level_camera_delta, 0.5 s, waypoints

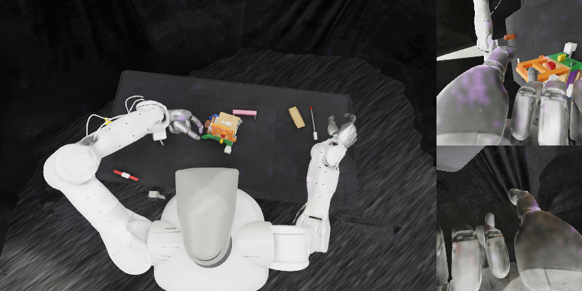R 521 1108 471, 5 59 81, -99 16 -5, 42, tips -48 -71 200, -47 -123 201, -24 -78 98, -3 -82 92, 18 -87 80. L -87 1020 362, 62 56 -55, 11 64 76, 36, tips -47 71 198, -46 115 198, -25 75 101, -5 78 96, 15 80 86. Camera 1288, -1 96 30, 100 1 0

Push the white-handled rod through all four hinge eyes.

R453642467468508524499i500500500r500500500 L500500500500500500502t500501500i500499500l500500500
